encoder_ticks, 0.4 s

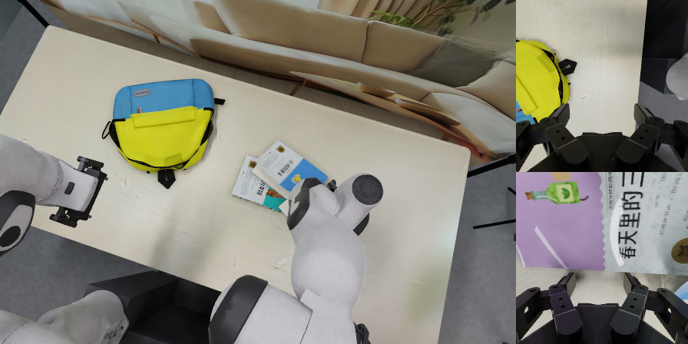R joints -3 28 -12 -128 11 161 147, 537 -392 15, 8 -6 -100, 59 81 0, 64. L joints -1 -42 0 -154 0 112 44, 327 213 303, 0 0 -100, -100 1 0, 85. Camera 324 -178 1003, 23 7 -97, 28 -96 0
2013,2367,1906,591,2173,3875,3716,64,2037,1574,2046,301,2045,3320,2554,85

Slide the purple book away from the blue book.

2022,2329,1912,543,2168,3889,3662,64,2037,1574,2046,301,2045,3320,2554,85
